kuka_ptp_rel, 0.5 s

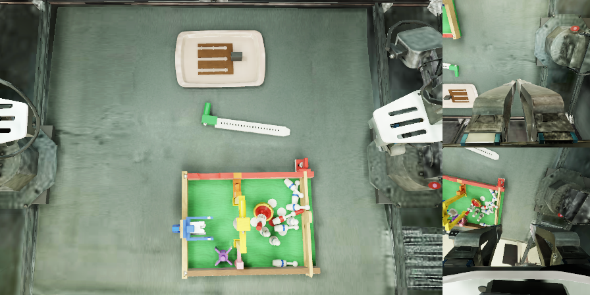R joints -3 -27 6 5 112 77, -9 -278 338, -7 -2 -100, 21 -98 0, 42. L joints -2 -31 9 0 112 87, 0 294 338, 0 0 -100, -1 100 0, 0. Camera -116 -4 858, 18 -2 -98, 0 -100 2

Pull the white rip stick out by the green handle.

R: PTP_REL {A1 1.59, A2 -2.80, A3 1.26, A4 -2.32, A5 0.38, A6 8.16}
R: GRIP(42.8)
